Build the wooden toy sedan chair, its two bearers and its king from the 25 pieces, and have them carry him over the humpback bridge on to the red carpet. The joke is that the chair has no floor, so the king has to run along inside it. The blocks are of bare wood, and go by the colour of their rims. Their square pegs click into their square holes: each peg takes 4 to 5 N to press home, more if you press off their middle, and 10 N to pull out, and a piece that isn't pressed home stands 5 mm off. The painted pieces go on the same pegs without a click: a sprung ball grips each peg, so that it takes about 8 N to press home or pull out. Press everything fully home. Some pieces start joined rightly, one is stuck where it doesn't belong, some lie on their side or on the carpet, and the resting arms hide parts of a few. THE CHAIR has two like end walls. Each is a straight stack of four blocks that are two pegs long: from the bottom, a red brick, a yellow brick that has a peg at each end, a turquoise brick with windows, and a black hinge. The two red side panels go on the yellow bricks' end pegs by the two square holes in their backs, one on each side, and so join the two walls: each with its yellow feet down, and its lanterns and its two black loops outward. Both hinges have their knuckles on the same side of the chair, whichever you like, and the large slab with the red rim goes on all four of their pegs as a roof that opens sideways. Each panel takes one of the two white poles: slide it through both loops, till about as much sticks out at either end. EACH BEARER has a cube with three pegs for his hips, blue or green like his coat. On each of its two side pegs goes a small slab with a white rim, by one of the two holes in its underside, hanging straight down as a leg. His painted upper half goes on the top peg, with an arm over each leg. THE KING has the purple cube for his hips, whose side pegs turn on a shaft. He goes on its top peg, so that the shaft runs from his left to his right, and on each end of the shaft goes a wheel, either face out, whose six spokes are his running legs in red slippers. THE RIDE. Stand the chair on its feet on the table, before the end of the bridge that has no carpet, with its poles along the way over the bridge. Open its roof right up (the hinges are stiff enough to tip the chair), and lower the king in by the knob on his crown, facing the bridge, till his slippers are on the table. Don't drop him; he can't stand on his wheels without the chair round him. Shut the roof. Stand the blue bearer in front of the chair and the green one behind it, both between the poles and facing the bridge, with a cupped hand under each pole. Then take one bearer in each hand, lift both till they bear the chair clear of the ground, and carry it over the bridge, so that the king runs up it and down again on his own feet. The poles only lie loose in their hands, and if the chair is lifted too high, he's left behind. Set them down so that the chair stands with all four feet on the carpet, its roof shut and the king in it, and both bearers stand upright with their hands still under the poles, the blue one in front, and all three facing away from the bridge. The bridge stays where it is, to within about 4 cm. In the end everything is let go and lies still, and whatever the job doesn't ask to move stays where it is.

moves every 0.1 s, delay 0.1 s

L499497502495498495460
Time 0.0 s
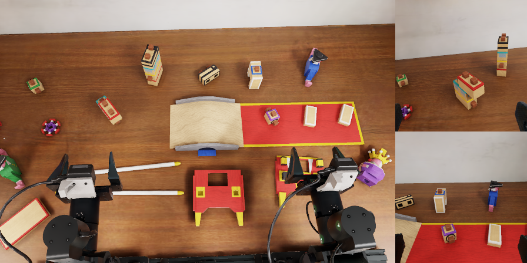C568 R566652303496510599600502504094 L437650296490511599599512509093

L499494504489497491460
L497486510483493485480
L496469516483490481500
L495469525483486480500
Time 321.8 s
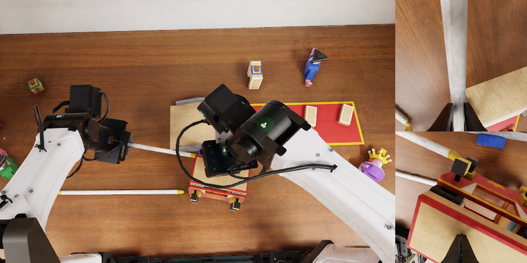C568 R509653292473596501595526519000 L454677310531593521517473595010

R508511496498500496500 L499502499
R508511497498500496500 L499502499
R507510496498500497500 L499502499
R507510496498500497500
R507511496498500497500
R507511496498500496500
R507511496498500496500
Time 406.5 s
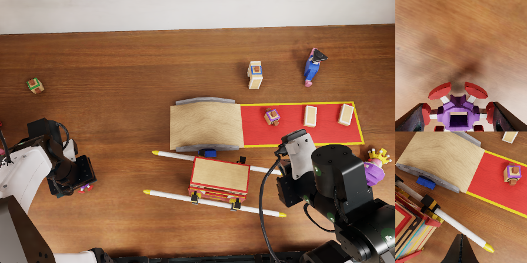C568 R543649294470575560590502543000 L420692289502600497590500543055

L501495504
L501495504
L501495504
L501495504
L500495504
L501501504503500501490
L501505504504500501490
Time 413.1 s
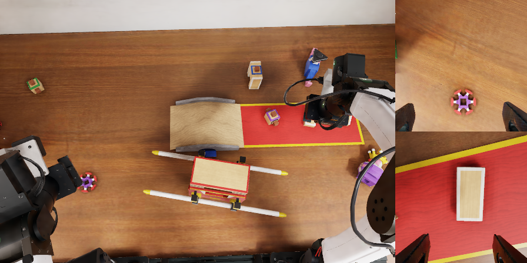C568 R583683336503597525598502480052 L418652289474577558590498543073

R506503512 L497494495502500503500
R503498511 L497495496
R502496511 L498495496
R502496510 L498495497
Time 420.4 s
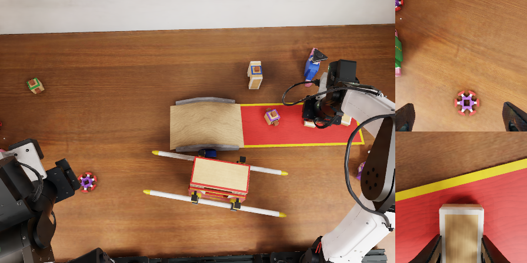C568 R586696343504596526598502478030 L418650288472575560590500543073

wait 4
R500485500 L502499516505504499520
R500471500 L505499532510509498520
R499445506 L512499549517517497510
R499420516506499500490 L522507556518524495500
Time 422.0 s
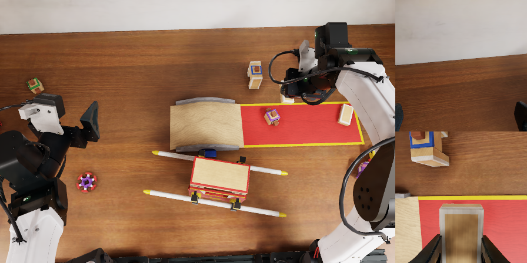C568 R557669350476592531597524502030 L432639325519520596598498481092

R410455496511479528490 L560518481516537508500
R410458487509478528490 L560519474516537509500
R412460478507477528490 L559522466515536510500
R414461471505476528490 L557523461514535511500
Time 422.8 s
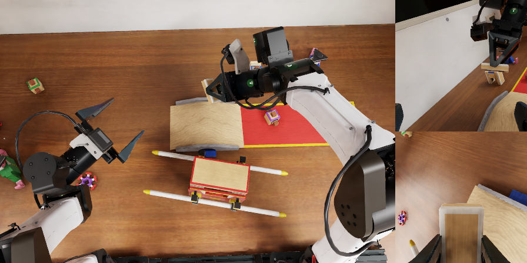C568 R504658342425563519564562546030 L461640315573493568565538434092

R445459449499476524490 L524516483501510504500
R455461451499478521490 L517514488499506502500
R468464459499482517490 L510513491498503501500
R476466466500485515490 L506513492497502501500
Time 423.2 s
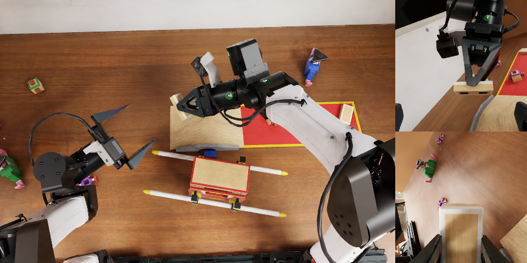C568 R487653328412548500539572557030 L468641312580493559556545430092

R484469475500489512490 L504513493496501500500
R490471480500492509490 L504512493496501500500
R494474485501494507490 L504512492497501500500
R495475489501496506490 L504512492497501500500
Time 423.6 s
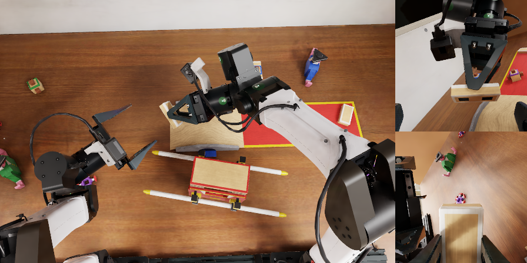C568 R482651323409541491529576559030 L468641312581493559555545430092

R496476490502496506490 L504511492497501500500
R496476491502496506490 L504511492497501500500
R497477491502497505490 L504511492497501500500
R497477491502497505490 L504511492497501500500
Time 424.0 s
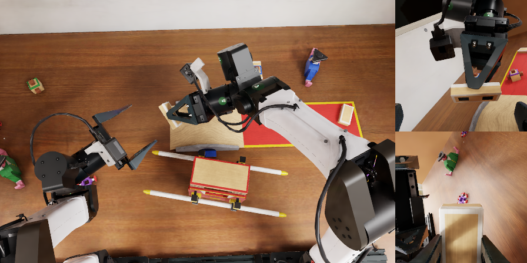C568 R482650323409540490527576559030 L468641312581493559555545430092

R497477491502497505490 L504511492497501500500
R497477492502497505490 L503509494
R497477492502497505490 L501505496
R497477492502497505490 L501503498
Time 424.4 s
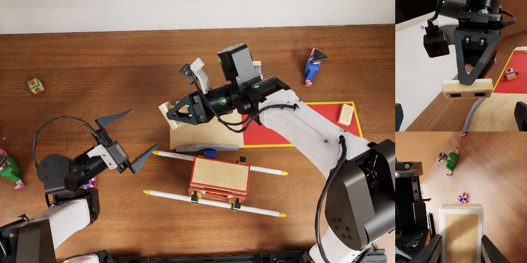C568 R482650323409540490527576559030 L469643311581494559555543429092

R497477492502497505490 L500502499
R497477492502497505490 L500502499
R497480493502497505490 L500502499
R498486495501498503490 L500502499
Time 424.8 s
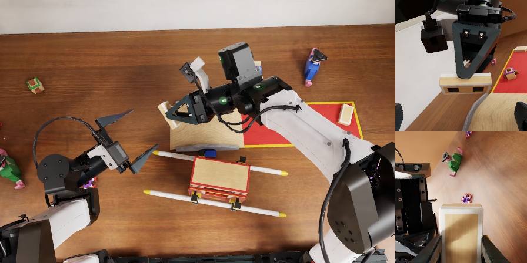C568 R482647321408538489525576560030 L469643311581494559555544429092

R498494498 L500502499
R499497500 L500502499
R499497500 L500502499
R499497500 L500502499
R499497500
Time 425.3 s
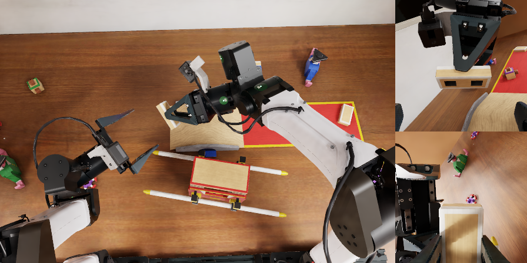C568 R481645320408537488523576560030 L469643311581495559555543428092

R499497501
R499497501
R499497501
R499497501
R499497501
R499497501
R499497501 L509501506500501499500
R499497501 L517501511500502498500
R499497501 L516500511
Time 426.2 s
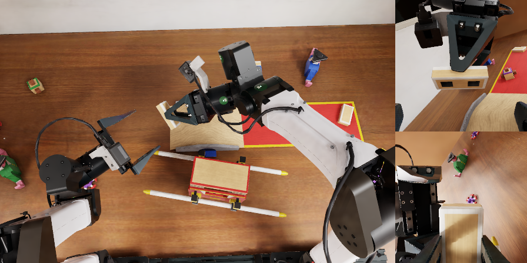C568 R481645320408537488523577560030 L471645310582495557553543427092

R499497501 L512495515
R500498501 L510490517503498499500
L510490518503498499500
L508491517502498499500
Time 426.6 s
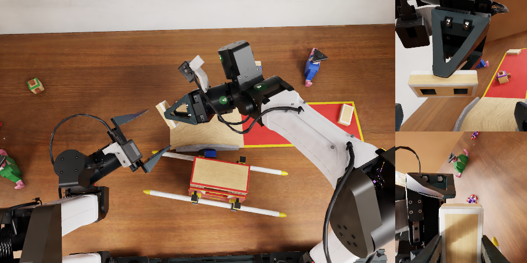C568 R481645320408537488523576560030 L477646312583495555552541425092

L506490515503498499500
L506490514503498499500
L506491514
L505490513503498500500
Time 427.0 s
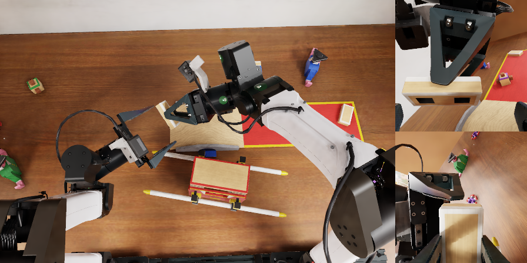C568 R481645320408536488523576560030 L479646314583494555552540425092

L504490513503498500500
L504491513
L503491511
L502493510
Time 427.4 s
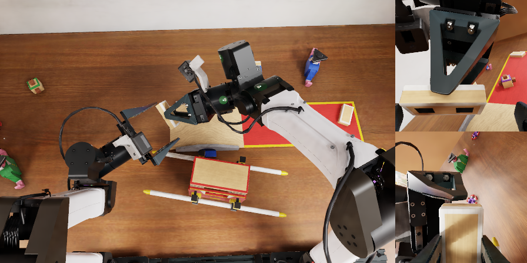C568 R481645320408536488522576560030 L481645316583494556553541426092

L501493509
L500493508
L500493508
L500493508
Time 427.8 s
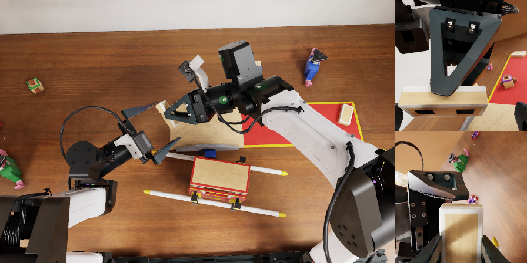C568 R481645320408536488522576560030 L481645316583494556553541426092

L500493508
L500493508
L500493508
L500494506
L500497503
hold
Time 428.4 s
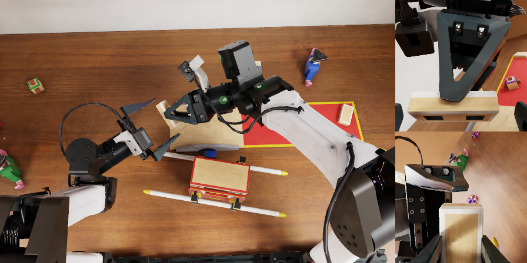C568 R481645320408536488522576560030 L481644318582493556554542427092

hold
hold
L501499501500500500460
L501499501500500500460
L500499500500500500460
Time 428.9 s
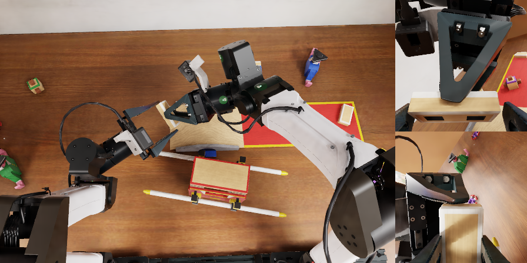C568 R481645320408537488523576560030 L481644318582493557554542427068

L501499499500501500460
L501499499500501500460
L501499499500501500460
hold
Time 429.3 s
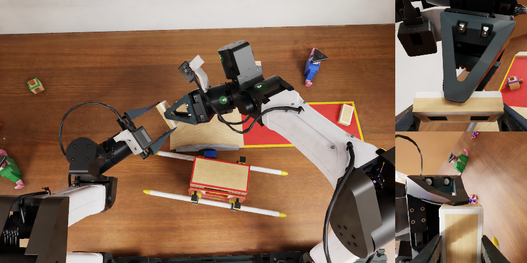C568 R481645320408537488523577560030 L481644318582493557554542427063

L501499499
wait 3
R500499500501500500536
R500500500500500500536
R500500500500500500528
L501499499
L501499499
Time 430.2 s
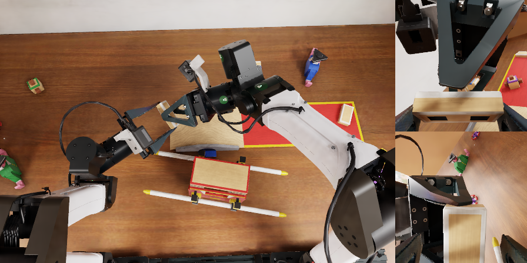C568 R481644320408536488522576561065 L481644319582494557554542427063

L500499499
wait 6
R504499501
R508497501
R515494502
R521492503
R525488505
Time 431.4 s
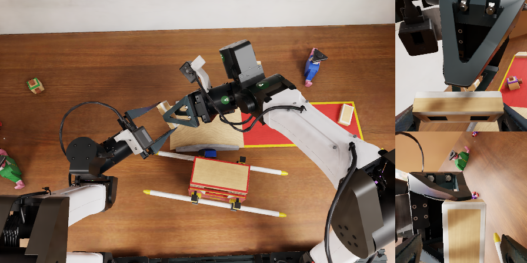C568 R483644320408537487523578559065 L481644318582493557554542427063

R525486505503500502500
R522487503504499502500
R521489503504499502500
R514492502503499501500
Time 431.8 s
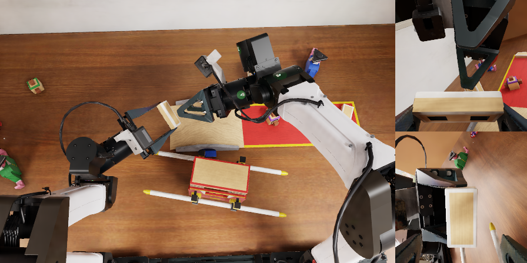C568 R491641321408537488523578559065 L481644318582493557554542427063

R508494502503499501500
R503496501
R503498500
R503500500
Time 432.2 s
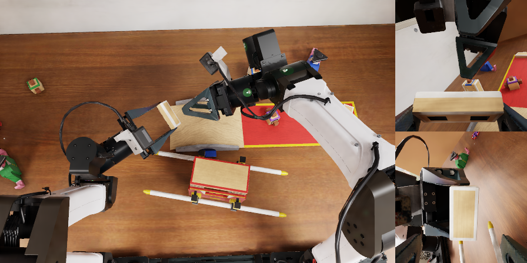C568 R492640322408537488522576561065 L481644318582493557554542427063

R503500500
R503500500
R503500500
R503500500
R503500500
R503500500
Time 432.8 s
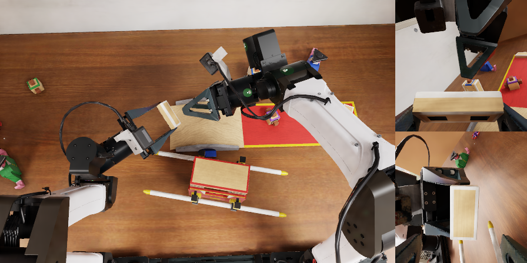C568 R493640322408536487522576561065 L481644318582493557554542427063

hold
hold
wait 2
R511498494502503496500 L492505512495495500490
R522496489504505491500 L483509524490490500490
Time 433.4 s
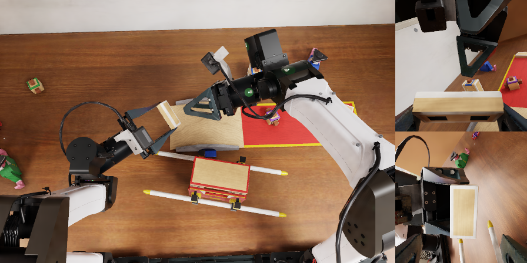C568 R493639321408537488522576561065 L481644318582494557554542427063

R535501477510511481500 L466515541483481500490
R543511467515516472500 L451514556482473502490
R551524463516521466500 L439515557481468504490
R557532466517524464500 L433516553481466506490
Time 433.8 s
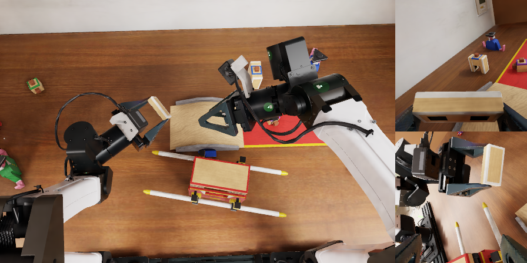C568 R505634312414551502539564566065 L472654329572511569566522428063

R563541472515527464500 L428518542480466508490
R567545475514529464500 L425518534479467509490
R565544482513529468500 L423517522479468511490
R563541487512529472500 L422514513478469513490
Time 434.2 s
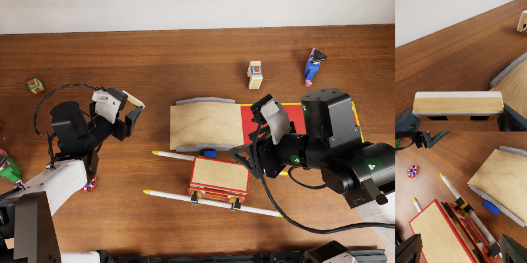C568 R523639299436569534570532564065 L452666339546540579586504448063

R553536493509525477500 L423513500477471514490
R545531496506522481500 L424510491476473515490
R534526499503517485500 L427507479475475515490
R526524499501514489500 L429504471473477516490
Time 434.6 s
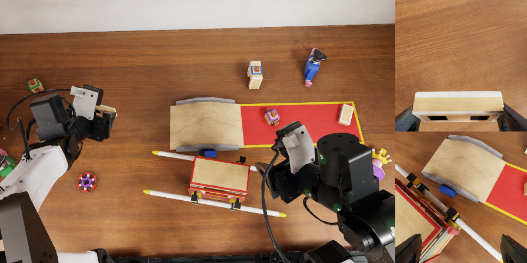C568 R538644294459572556586509551065 L431676334519571567597498475063

R517520501499510492500 L433499459472479515490
R511518501497507494500 L436496452470481515490
R506517501496505495500 L443492444468484514490
R504517501496504496500 L448488439467487514490
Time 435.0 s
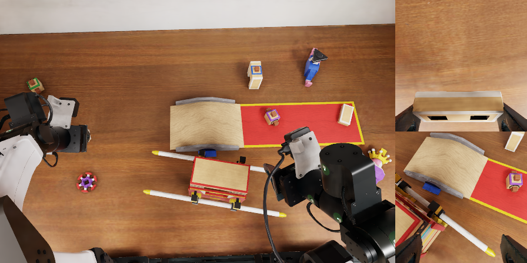C568 R542645294466572561589504545065 L414679317501593536600501496063

R504517500496503496500 L455485435466490512490
R504517500496503496500 L459484431465492510490
R503516500496503496500 L465482429463494506490
R503516500496503496500 L469481428462496504490
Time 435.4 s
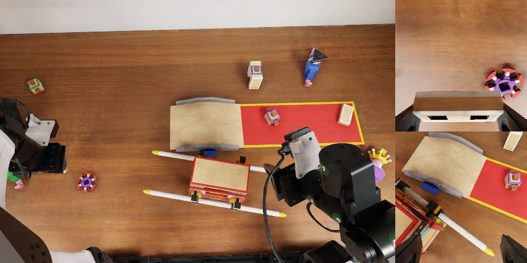C568 R543646294467572561590503544065 L404676293495600495600506507063

R503516500496503496500 L474496438464500500490
R503516500496503497500 L477511448467502496490
R503516500496503497500 L484528466476503494490
R503516500496503497500 L490536480484503495490
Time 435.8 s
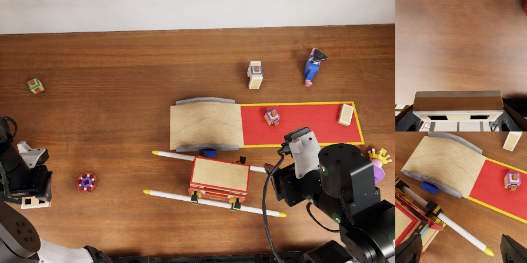C568 R543646294468572561590503544065 L399677274501591458600503508063

R503516500496503497500 L495533489491503497490
R503516500496503497500 L499529489493502497490
R503515500496503497500 L500519489494502498490
R502512501497502497500 L500512490495502498490
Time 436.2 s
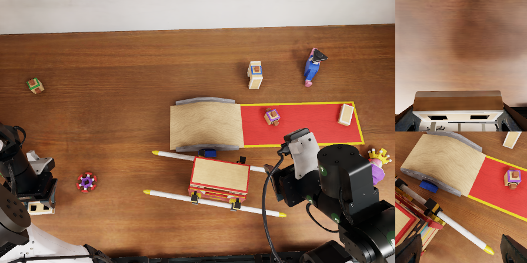C568 R543647294468573560590503543065 L397687272503588452600501507063

R501506502 L500506490495501499490
R501506501 L499504491496501499490
R501505501 L499504491496501499490
R501505501 L499503491496501499490
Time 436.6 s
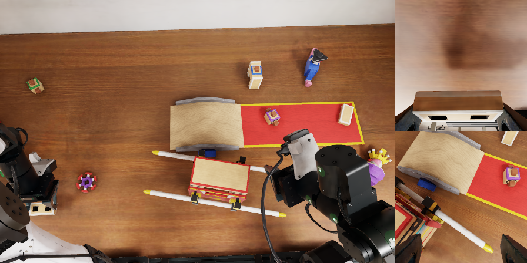C568 R543648294470574560590502543065 L397689272503588452600500506063

R500505501 L499503491496501499490
R500505501 L499503491496501499490
R500505501 L499503491496501499490
R500505501 L499503491496501499490
R500505501 L499503491496501499490
R501504501 L499502493496501499490
R501502501 L500501496
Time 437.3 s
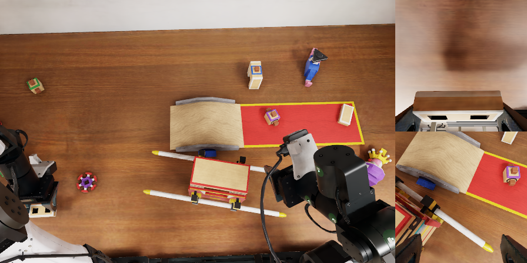C568 R543649294470574560591502542065 L397690271503587450600500506063

L500500498
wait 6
L501505500501500500490
L500509501
L500512501502500500490
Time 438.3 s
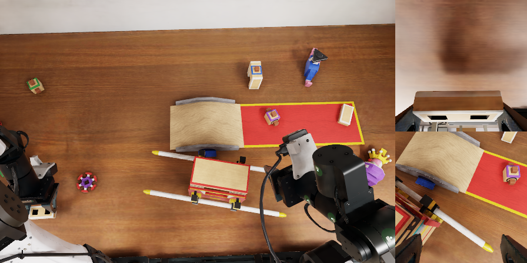C568 R544649294471574560591502542065 L397690270503586449600500505062

L501510500
L501509500
L501509501
L500510501502499500490
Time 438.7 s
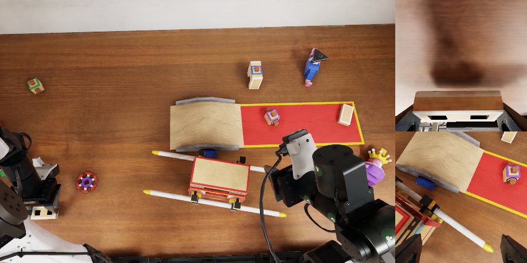C568 R544649294471574560591502542065 L397693270503586449600500505062

L501509501
L501508501
L501506501
L501505501
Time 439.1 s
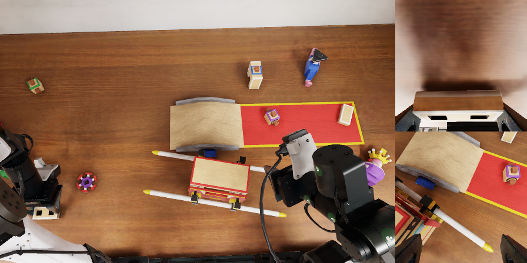C568 R544649294471574560591502542065 L397695270503586450600500505062

L501503501
L501503501
L501503501
L500503501
L500503501
L500503502
L501503502
L501503502
L501502502
L501502502
L501502502
L501502502502500500520
L500502502502500500520
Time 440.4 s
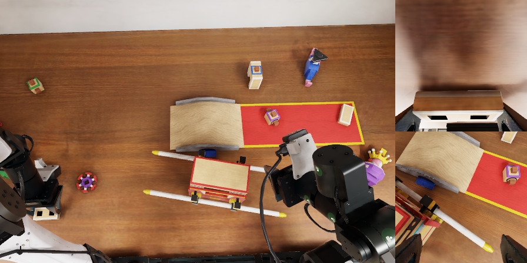C568 R544649294471574560591502542065 L397696270503586450600500505063

L501502502502500499517
L501501502
L501501502
L500501502
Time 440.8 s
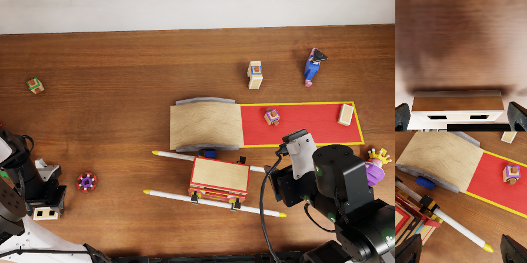C568 R544649294471574560591502542065 L397696270503586450600500505081

L500501502
L500501502
L501501502
L501501502
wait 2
L500488509
L499474517
L496452529503499503500
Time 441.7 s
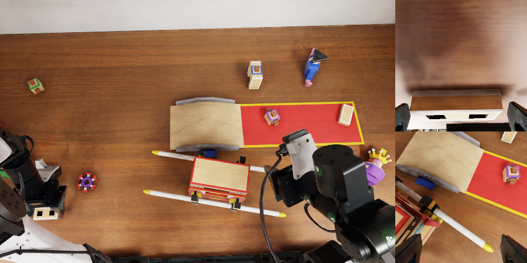C568 R544649294471574560591502542065 L398695269504586448600498505081

L492437540508499507500
L492428543516498514500
L491424542523497519500
L487442549530493522500
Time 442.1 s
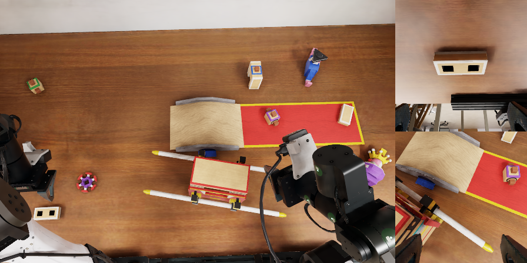C568 R544649294471574560591502542065 L396677278500588452600502505081

L483462557534491523500
L481482566537489521500
L481489571537488518500
L485491571538488514472
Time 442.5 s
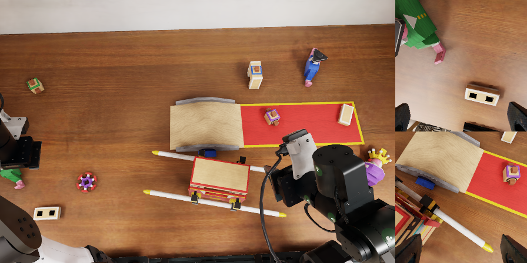C568 R544649294471574560591502542065 L388667297478597487596524517081

L489493569537489511472
L493492566537490508486
L495489565537491506500
L498489561536493503500
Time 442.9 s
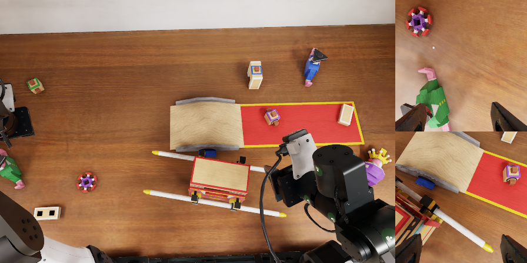C568 R544649294471574560591502542065 L379666321460588526588528538054

L501491558534495501500
L505498552531497499500
L508507547528498497500
L511521538524500495500
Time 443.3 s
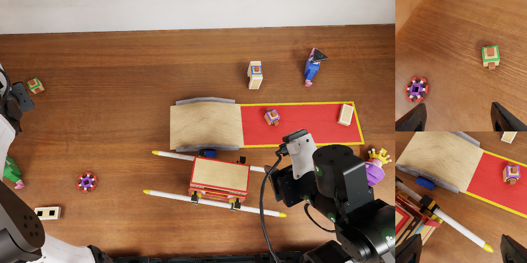C568 R544649294471574560591502542065 L375661340451566557583517552054

L512529533521501495500
L512547523514501495500
L512561516508502495500
L508563513502502495500
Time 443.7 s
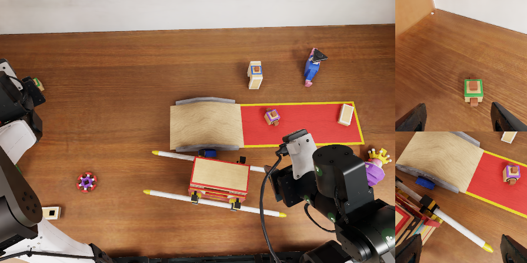C568 R544649294471574560591502542065 L375669350450549571583504556054

L504555515499502495500
L500534519500501496500
L496515524503501498500
L494496526506501500500
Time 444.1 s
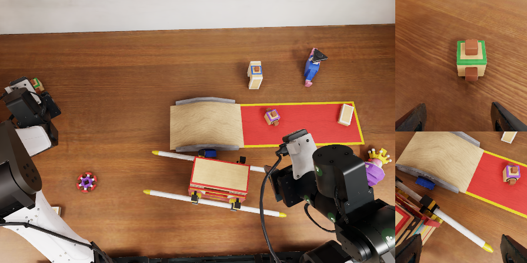C568 R544649294471574560591502542065 L375690351452554569583503555054

L496489523506501501500
L499489517505501501500
L500490515504501500500
L501491513504501500500
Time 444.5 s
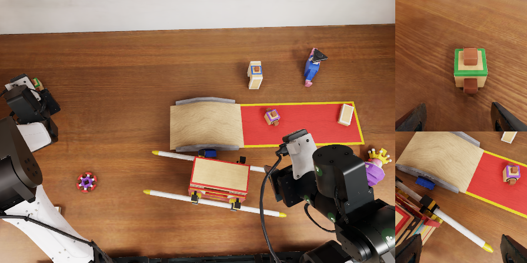C568 R544649294471574560591502542065 L373691354452553570583502555054

L501491513504501500500
L501492512504501500500
L501492512504501500500
L502492512504501500500
L502492512504501500500
L502492512503501500500
L501492512503501500500
L501492512503501500500
L501492512503501500500
L502492512503501500500
L502492512503501500500
L502489516505501500500
L502486520506502500500
L502487520506502500500
L503488517505502500500
